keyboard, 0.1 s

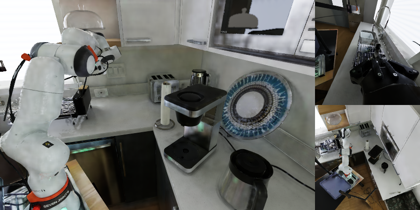R -567 271 1036, -89 43 -13, -22 -16 96, 15. Camera 601, -1 44 90, 100 2 0

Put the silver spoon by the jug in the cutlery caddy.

> f7 w1 x14
